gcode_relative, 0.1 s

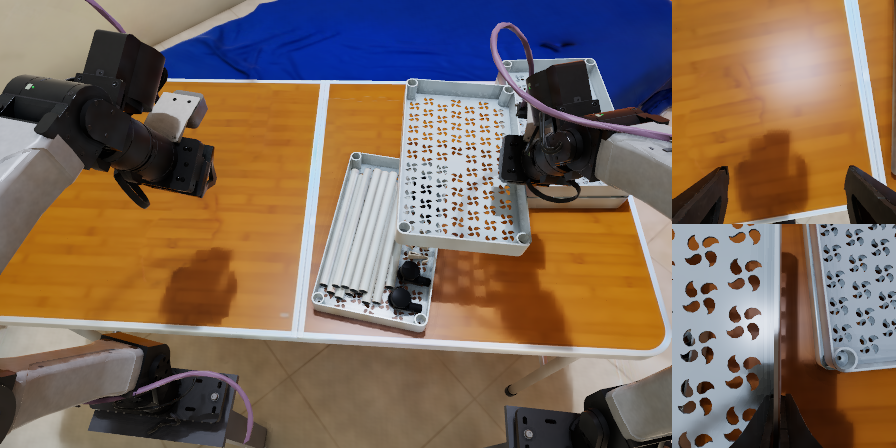R 384 -214 139, 50 2 -86, -1 -100 -3, 2. L 265 274 229, 40 -5 -92, -13 -99 0, 60. Camera -78 0 731, 49 10 -87, 11 -99 -5

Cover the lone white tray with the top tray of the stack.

T1 G91 G1 X-4.7 Y6.8 Z0.2 A0.0 B0.0 C0.0 S0.0
T2 G91 G1 X0.0 Y0.0 Z0.0 A0.0 B0.0 C0.0 S59.6
